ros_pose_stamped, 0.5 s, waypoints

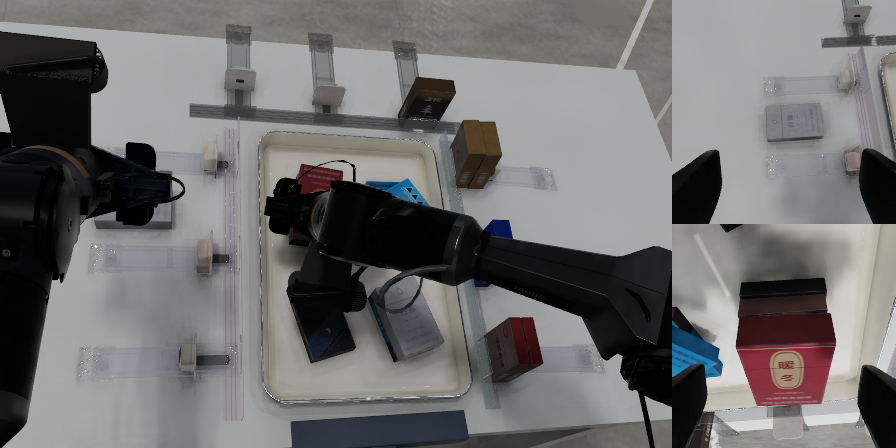R 330 47 81, 49 -8 -87, 18 98 1, 79. L 279 284 259, 63 -2 -77, -4 -100 0, 72. Camera -8 199 719, 45 -23 -87, -9 -97 21
right_pose: {position: {x: 0.3302, y: 0.0475, z: 0.0810}, orientation: {x: 0.087, y: 0.962, z: -0.017, w: 0.258}}
right_gripper: {position: 0.0789}
left_pose: {position: {x: 0.2785, y: 0.2844, z: 0.2589}, orientation: {x: 0.941, y: -0.020, z: 0.337, w: 0.006}}
left_gripper: {position: 0.0719}

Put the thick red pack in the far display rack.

right_pose: {position: {x: 0.3370, y: 0.0502, z: 0.0492}, orientation: {x: 0.069, y: 0.963, z: -0.022, w: 0.259}}
right_gripper: {position: 0.0776}
left_pose: {position: {x: 0.2783, y: 0.2842, z: 0.2587}, orientation: {x: 0.941, y: -0.020, z: 0.336, w: 0.007}}
left_gripper: {position: 0.0710}
